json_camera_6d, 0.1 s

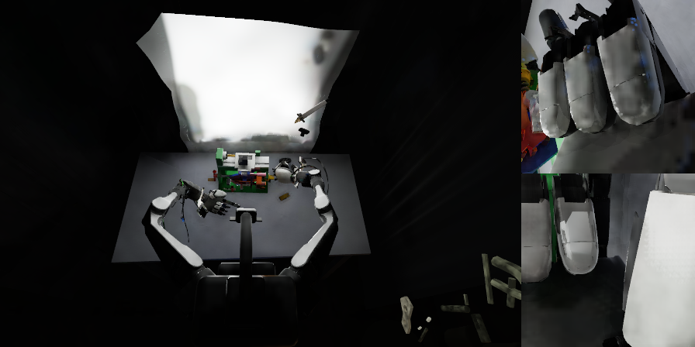R 149 -34 1507, 15 -5 99, 99 -6 -16, 32, tips 39 103 69, 43 44 75, 26 76 4, 40 74 -8, 53 73 -26. L -140 133 1275, 86 -40 -30, 49 54 69, 88, tips 30 -132 73, 32 -18 78, 20 -73 12, 33 -72 -2, 47 -71 -16. Camera 1301, 2 -51 -86
{"right": {"position": [0.149, -0.034, 1.507], "rotation": [-0.068, -0.997, -0.045, 0.986, -0.061, -0.156], "gripper": 0.032, "thumb": [0.039, 0.103, 0.069], "index": [0.043, 0.044, 0.075], "middle": [0.026, 0.076, 0.004], "ring": [0.040, 0.074, -0.008], "little": [0.053, 0.073, -0.026]}, "left": {"position": [-0.140, 0.133, 1.275], "rotation": [0.114, 0.742, -0.661, 0.493, 0.536, 0.686], "gripper": 0.088, "thumb": [0.030, -0.132, 0.073], "index": [0.032, -0.018, 0.078], "middle": [0.020, -0.073, 0.012], "ring": [0.033, -0.072, -0.002], "little": [0.047, -0.071, -0.016]}}

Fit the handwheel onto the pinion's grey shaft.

{"right": {"position": [0.145, -0.037, 1.515], "rotation": [-0.068, -0.997, -0.045, 0.986, -0.060, -0.156], "gripper": 0.029, "thumb": [0.039, 0.103, 0.069], "index": [0.043, 0.044, 0.075], "middle": [0.026, 0.076, 0.004], "ring": [0.040, 0.074, -0.008], "little": [0.053, 0.073, -0.026]}, "left": {"position": [-0.140, 0.133, 1.275], "rotation": [0.114, 0.742, -0.661, 0.492, 0.536, 0.686], "gripper": 0.094, "thumb": [0.030, -0.132, 0.073], "index": [0.032, -0.019, 0.078], "middle": [0.020, -0.073, 0.012], "ring": [0.033, -0.072, -0.002], "little": [0.047, -0.071, -0.016]}}
